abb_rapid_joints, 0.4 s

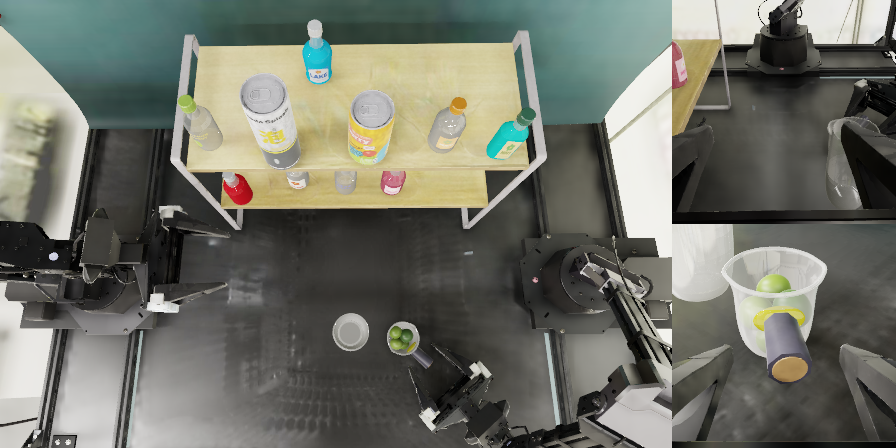R joints 60 40 26 113 -90 -23, -153 -165 40, 76 63 -15, 64 -77 2, 59. L joints 1 -53 69 0 -14 0, 1 178 290, 1 -100 -5, -100 -1 1, 68. Camera -117 -4 894, 27 2 -96, 0 -100 -2
T_ROB_R: MoveAbsJ [60.3,40.0,26.5,112.7,-90.4,-22.5], vmax, fine, tool0;
T_ROB_R: g_MoveTo 59.1;
T_ROB_L: MoveAbsJ [0.7,-52.8,69.0,-0.2,-13.5,0.0], vmax, fine, tool0;
T_ROB_L: g_MoveTo 68.0;

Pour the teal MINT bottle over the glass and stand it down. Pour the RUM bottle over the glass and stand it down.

T_ROB_R: MoveAbsJ [61.0,38.5,26.5,113.3,-91.4,-23.7], vmax, fine, tool0;
T_ROB_R: g_MoveTo 60.3;
T_ROB_L: MoveAbsJ [-1.2,-51.8,69.2,-15.0,-15.2,14.1], vmax, fine, tool0;
